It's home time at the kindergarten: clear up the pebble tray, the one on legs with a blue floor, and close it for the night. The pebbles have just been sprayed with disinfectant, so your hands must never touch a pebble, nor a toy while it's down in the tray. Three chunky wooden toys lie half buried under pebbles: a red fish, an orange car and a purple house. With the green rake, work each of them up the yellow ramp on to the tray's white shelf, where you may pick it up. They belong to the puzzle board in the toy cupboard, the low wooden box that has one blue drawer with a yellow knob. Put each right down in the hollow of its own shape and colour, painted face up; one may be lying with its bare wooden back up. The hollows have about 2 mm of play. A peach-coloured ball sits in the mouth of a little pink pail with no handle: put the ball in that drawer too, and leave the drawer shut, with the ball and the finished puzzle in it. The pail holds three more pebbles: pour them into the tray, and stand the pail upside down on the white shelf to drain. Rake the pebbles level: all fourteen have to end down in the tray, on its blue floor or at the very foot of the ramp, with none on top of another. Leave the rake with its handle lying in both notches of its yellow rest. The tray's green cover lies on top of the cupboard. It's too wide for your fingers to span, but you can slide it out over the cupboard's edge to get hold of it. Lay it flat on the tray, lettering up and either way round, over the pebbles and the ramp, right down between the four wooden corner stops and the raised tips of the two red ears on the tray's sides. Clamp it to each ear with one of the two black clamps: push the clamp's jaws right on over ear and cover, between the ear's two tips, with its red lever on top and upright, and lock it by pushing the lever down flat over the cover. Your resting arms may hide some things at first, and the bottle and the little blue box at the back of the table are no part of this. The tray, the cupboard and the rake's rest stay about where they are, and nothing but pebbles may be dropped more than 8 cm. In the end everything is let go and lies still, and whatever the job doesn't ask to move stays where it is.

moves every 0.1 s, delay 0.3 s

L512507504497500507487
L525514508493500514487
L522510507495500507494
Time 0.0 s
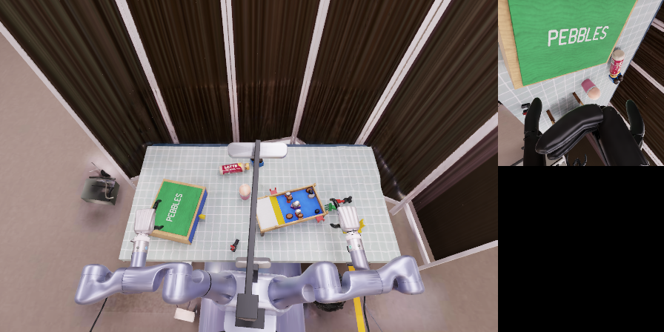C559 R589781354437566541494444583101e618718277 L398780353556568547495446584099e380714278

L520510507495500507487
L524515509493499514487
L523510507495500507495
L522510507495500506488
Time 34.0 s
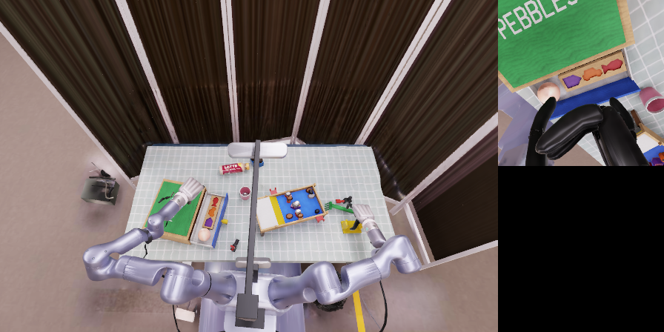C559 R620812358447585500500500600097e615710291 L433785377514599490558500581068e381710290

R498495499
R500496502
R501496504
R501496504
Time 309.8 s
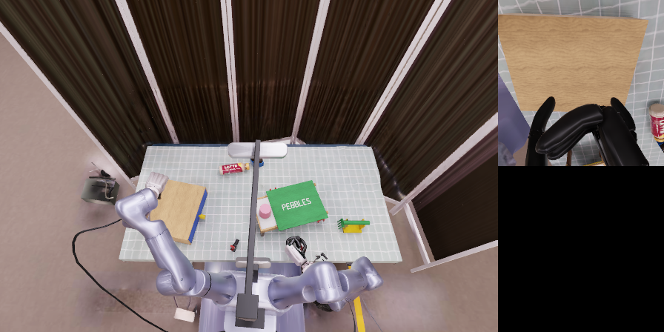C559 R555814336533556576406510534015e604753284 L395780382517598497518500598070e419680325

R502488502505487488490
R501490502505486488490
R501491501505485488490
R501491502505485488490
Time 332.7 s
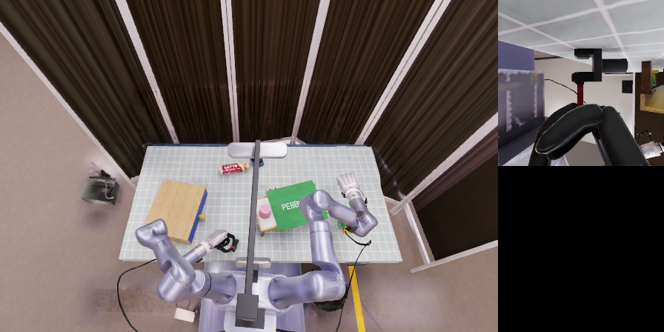C559 R605780380483599498484500599000e554707336 L478820326586531460542501591006e409742324

L507476533500494498499
L508485535500494498499
L508489535500494498499
L506492523501496499499
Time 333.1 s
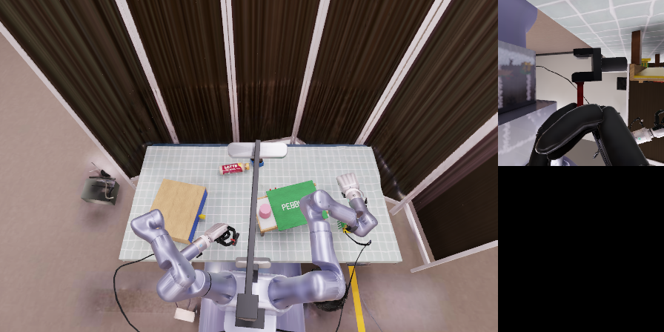C559 R605780380483599498484500599000e554707336 L480806332588529464538501593006e409730329

L506493523501496499499
L507491530500494498499
L509488537500494498499
L506492525500496499499
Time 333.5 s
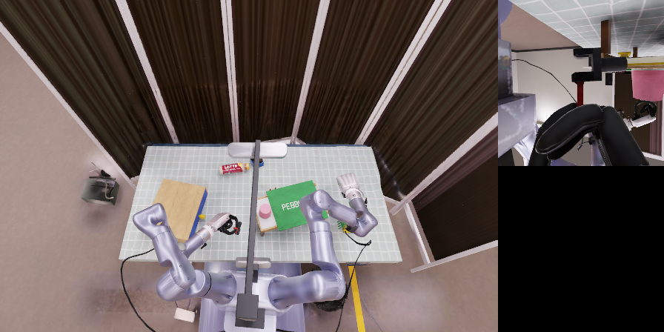C559 R605780380483599498484500599000e554707336 L483802344592527470531501595006e412725332

L506492525501496499499
L507492530500494498499
L509488536500493497499
L507492524500496498499
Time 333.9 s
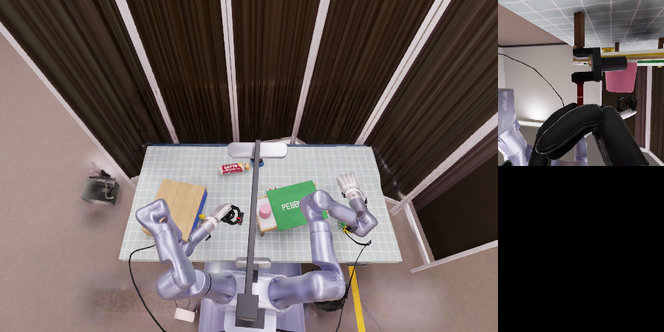C559 R605780380483599498484500599000e554707336 L486799355594525477524501597006e416721335

L508492524501496499499
L511492530500494499499
L514489535500493498499
L509493521500496499499
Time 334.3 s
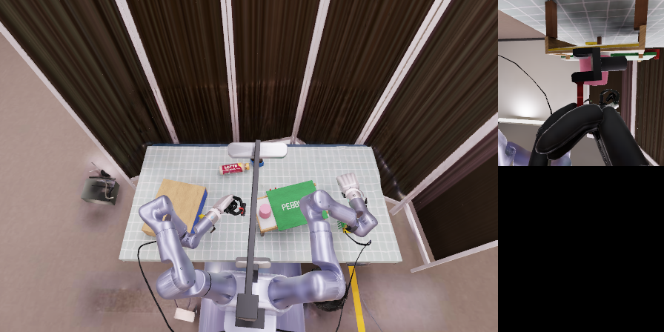C559 R605780380483599498484500599000e554707336 L489797366596522484516501599006e419718337

L511494519500496500499
L515495526500494500499
L520492531500493499499
L522495528500493500499
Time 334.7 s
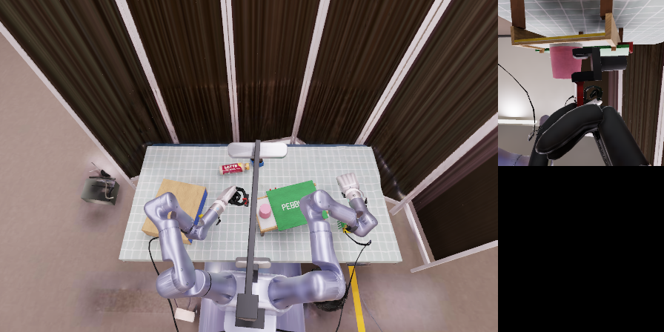C559 R605780380483599498484500599000e554707336 L493794377597521492508501600006e424715339

L525495526500492501499
L526496524499493501499
L529498522500493502499
L531500519500492503499
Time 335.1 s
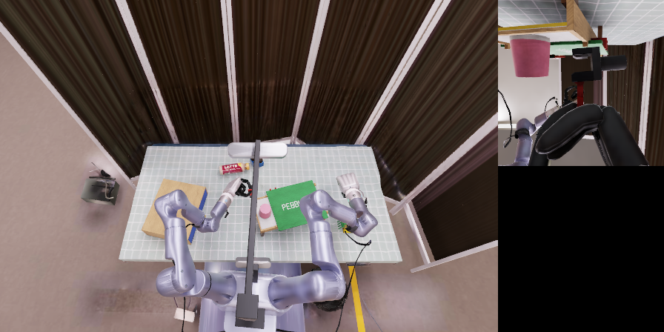C559 R605780380483599498484500599000e554707336 L500792389598522502498501600006e433714341

L534501516499492503499
L522499511500495501499
L522501510500495501499
L525504514500493503499
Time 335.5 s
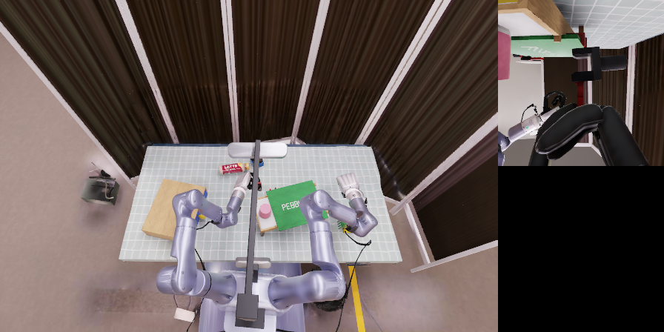C559 R605780380483599498484500599000e554707336 L512792398596526513487501599006e447715341

L531503512500494503499
L521503507499496502499
L512508503
L506512503500499500499
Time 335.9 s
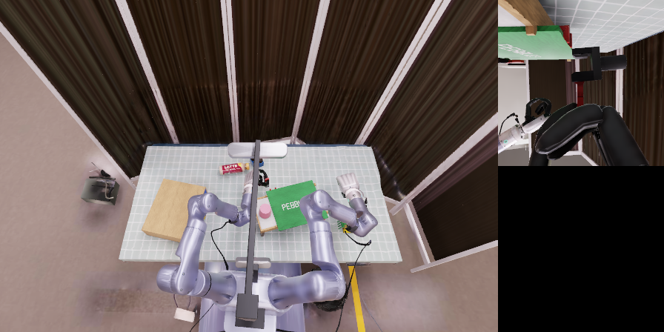C559 R605780380483599498484500599000e554707336 L522793403593529521478500598006e459718340

L505514501
L504511501500499501499
L503507501
L502506500
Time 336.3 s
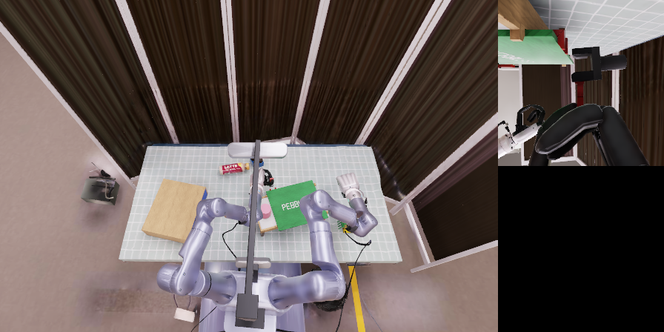C559 R605780380483599498484500599000e554707336 L526797405592530524475501597006e466722337

L501506500
L501507500
L500507500
L500505500
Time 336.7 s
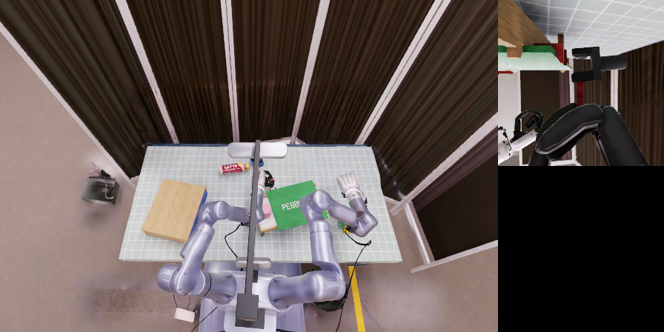C559 R605780380483599498484500599000e554707336 L527800405592531524474500597006e468725336

L500502500
hold
hold
hold
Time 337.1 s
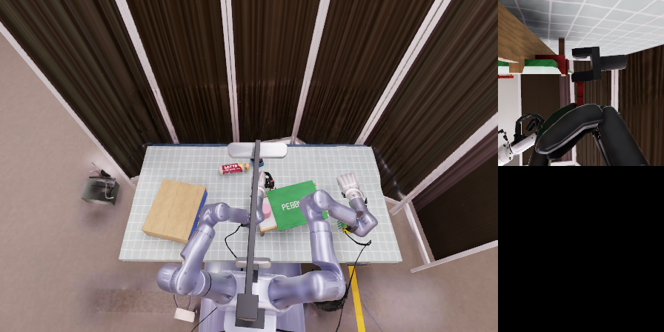C559 R605780380483599498484500599000e554707336 L527803405592531524474501597006e468728335

L501499499503499501499
L501499496505498502499
L502499493505499503499
L502499494505499503499
L503499494504499502499
L503500491
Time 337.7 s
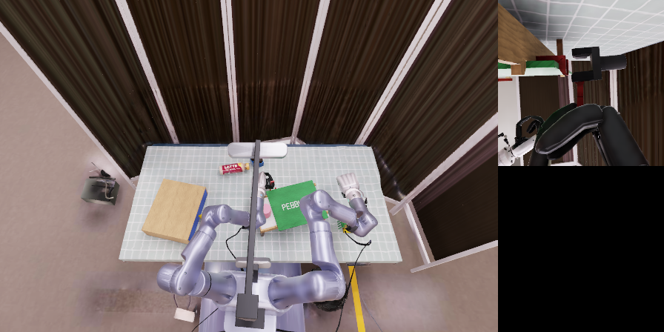C559 R605780380483599498484500599000e554707336 L527803404591532527473496596006e470729334

L503499491
L503499491
L502500492
L502500492
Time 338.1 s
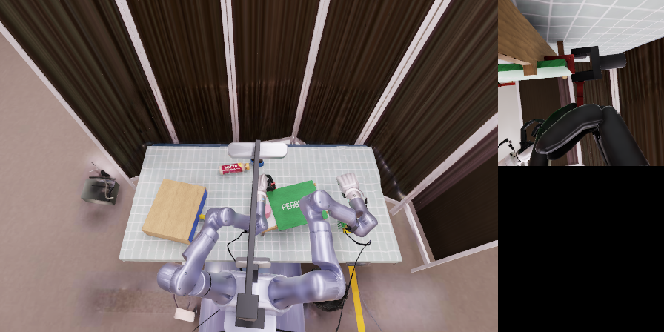C559 R605780380483599498484500599000e554707336 L528803401590533529472491596006e473731332

L502500493
L503500492
L504500492
L504500493e507496497
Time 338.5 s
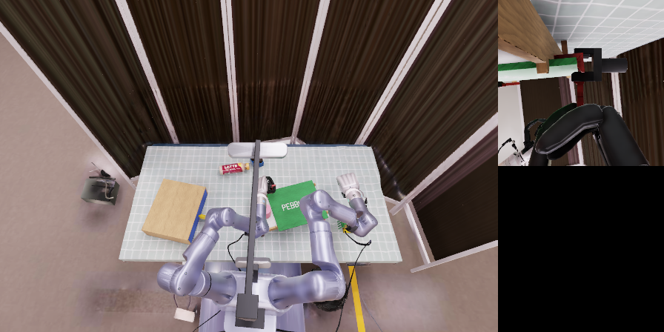C559 R605780380483599498484500599000e554707336 L529802398590533530472491596006e473731332

L504500495e506495498
L502499499
L501498500
L501498500
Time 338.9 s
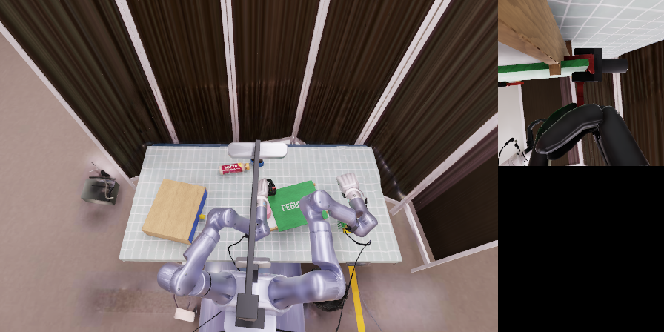C559 R605780380483599498484500599000e554707336 L529803396590533529472492596006e475730331

L501498500
L501498501
L501498501
hold
L501498500
L501498500
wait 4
L501499499
L501499498
L501500497
L502500497
L502500497
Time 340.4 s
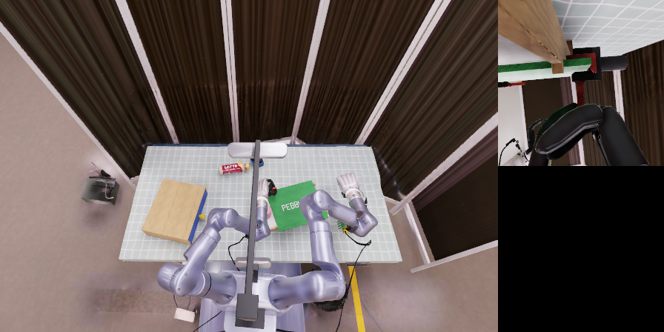C559 R605780380483599498484500599000e554707336 L530803395590533529472491596006e476730331

L502500497
L502500496
L502500496
L502500497
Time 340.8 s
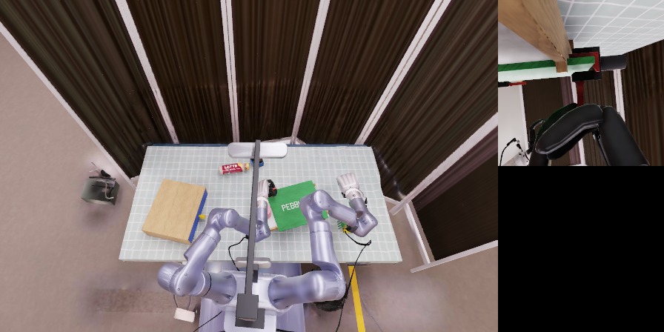C559 R605780380483599498484500599000e554707336 L530803394590533530472491596006e476730331

L500500500
hold
L500500500
hold
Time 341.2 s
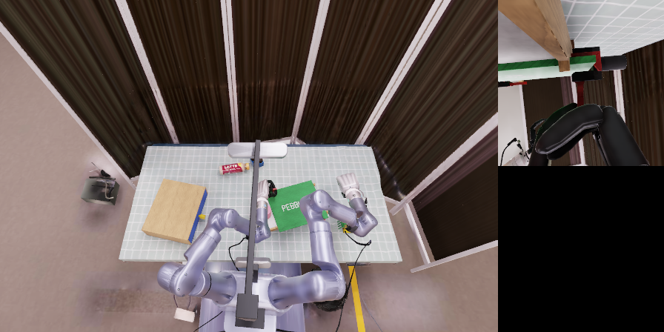C559 R605780380483599498484500599000e554707336 L530802394590533530472491595006e476730331

hold
L499501500
L498502500
L498502500
L499502499
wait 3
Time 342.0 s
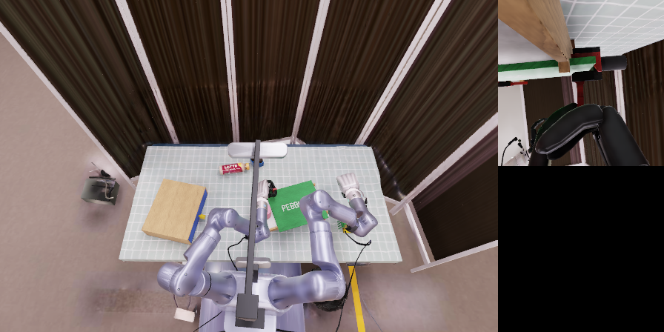C559 R605780380483599498484500599000e554707336 L530803394590532529472491596006e476730331

hold
hold
L498502500
L498504500
L499503500
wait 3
L500501499
L500500498
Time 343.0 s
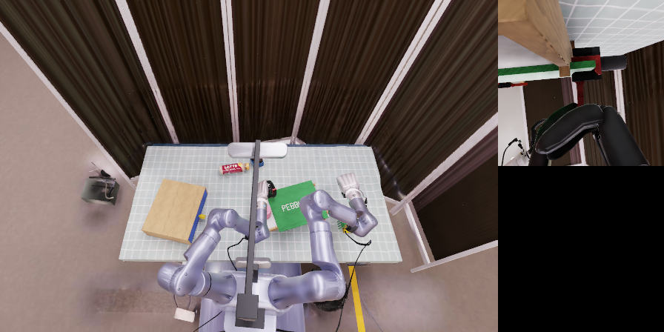C559 R605780380483599498484500599000e554707336 L529803394590532529472491596006e476730331

L500500498
L500500500
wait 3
L500500500500500500530
L500500500500500500530
L500500500500500500518
L500500500500500500505
hold
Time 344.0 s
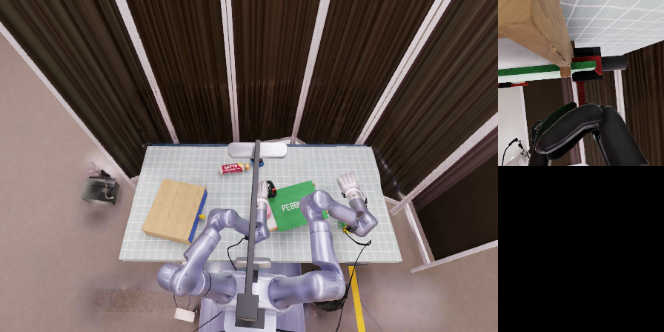C559 R605780380483599498484500599000e554707336 L529803393590532529472491596016e476730331

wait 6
L495489500
L491479500
L490480503503505503500
L492489502504510506500
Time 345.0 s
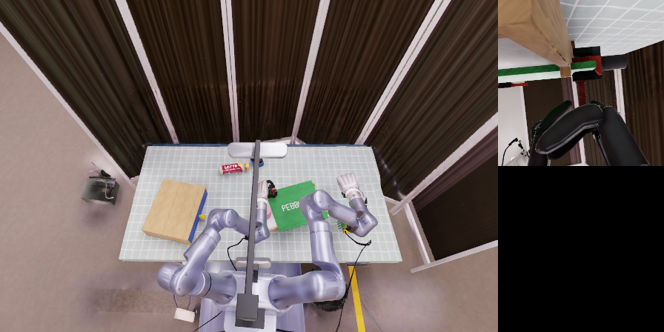C559 R605780380483599498484500599000e554707336 L529803393590533529472492596024e475730331

L492496500505513509500
L493497500505514509500
L494499500505515510500
L494500501506515510500
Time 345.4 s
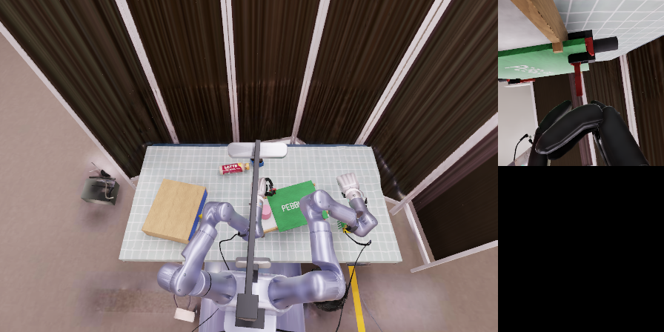C559 R605780380483599498484500599000e554707336 L526798393590537522482486597024e471723335

L495500501506515510500
L494501500506515510500
L495500500506516510500
L495502500505516511500
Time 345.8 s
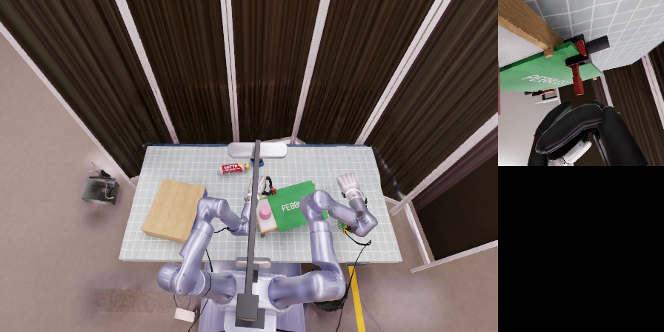C559 R605780380483599498484500599000e554707336 L523797393587549506506478597024e468719337

L496501502505515511500
L497501502506515511500
L498501503506515511500
L498502503505515511500
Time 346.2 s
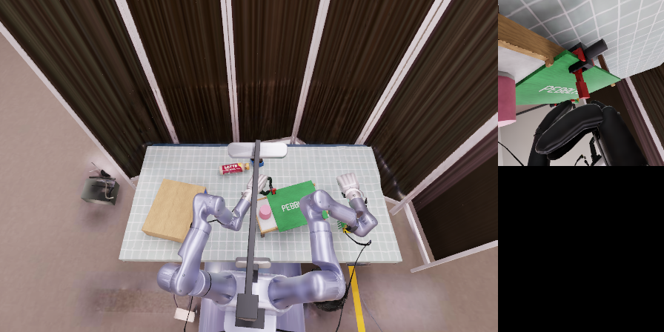C559 R605780380483599498484500599000e554707336 L522798393578562492531473591024e465716338

L499502505506515511500
L500502505506515512500
L501503505506514512500
L502502506506514512500
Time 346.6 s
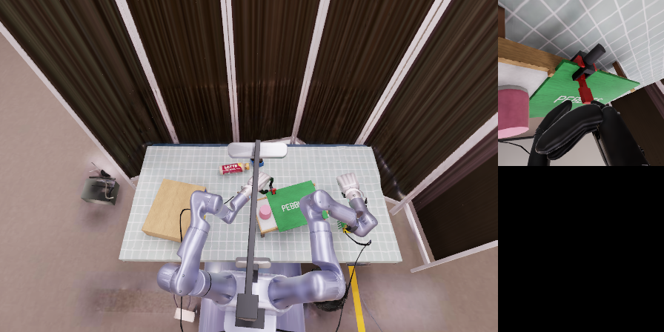C559 R605780380483599498484500599000e554707336 L521799394565574482554472579024e463713338

L503503507506514513500
L504504508506514513500
L505504508506514513500
L505506506506515514500
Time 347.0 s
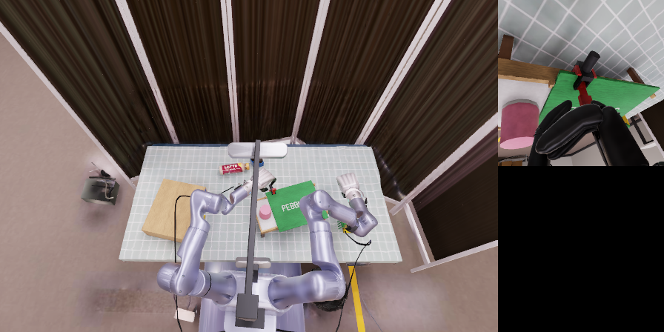C559 R605780380483599498484500599000e554707336 L521800396547585477573477564024e464712338

L505506506506514513500
L505506506506514513500
L503505503504509508500
L502504502504507507500
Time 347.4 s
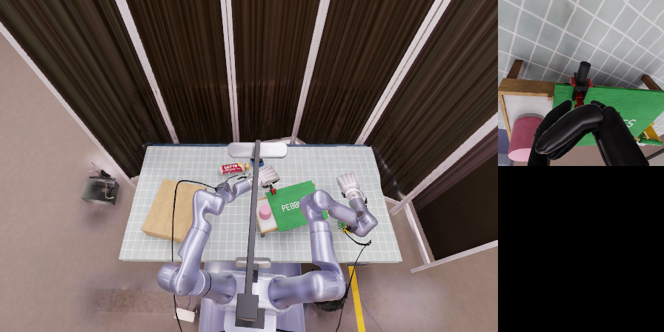C559 R605780380483599498484500599000e554707336 L524801400526594478587486547024e466713338

L503505502503508508500
L504503500503507507493
L502503498503505505493
L502502496501503503487
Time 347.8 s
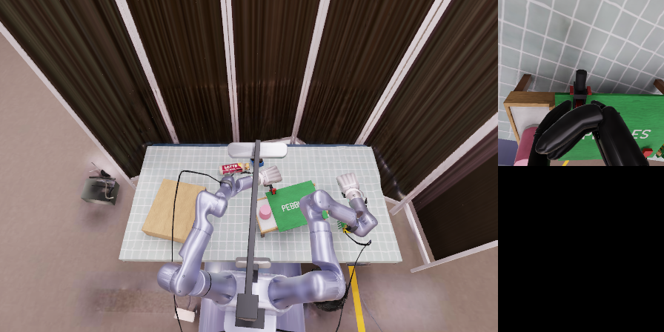C559 R605780380483599498484500599000e554707336 L525803402512597481594495534024e468715337

L502501494500502501489
L503500494500501500486
L502499494500500500490
L503497497
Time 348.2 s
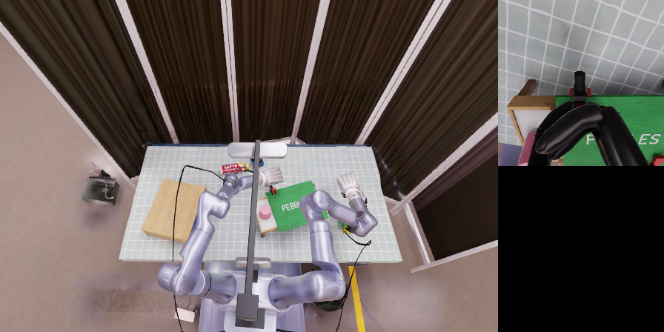C559 R605780380483599498484500599000e554707336 L526803401505599484596500528014e470716336

L502498499
hold
hold
L502498495
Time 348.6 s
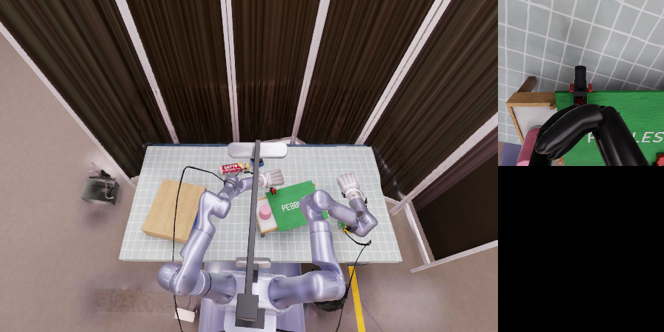C559 R605780380483599498484500599000e554707336 L526804399504599484596500528000e471714336

L504497490
L506497487
L506496487
L505498487
L505499487
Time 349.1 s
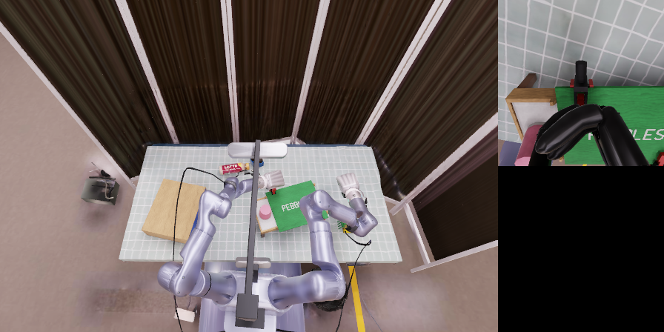C559 R605780380483599498484500599000e554707336 L527803397504599484596501528000e472712335

L505501487
L506503487
L505505488
L505507487
